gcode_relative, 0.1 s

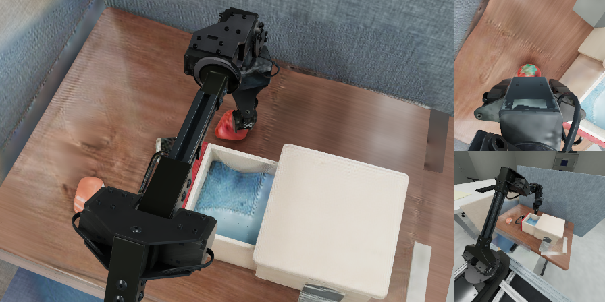R 451 53 85, -1 0 -100, -78 -62 1, 56. Camera 91 -93 767, 39 17 -91, 40 -91 0

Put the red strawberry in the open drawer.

G91 G1 X-0.4 Y0.1 Z-10.3 A0.0 B0.3 C0.0 S56.0
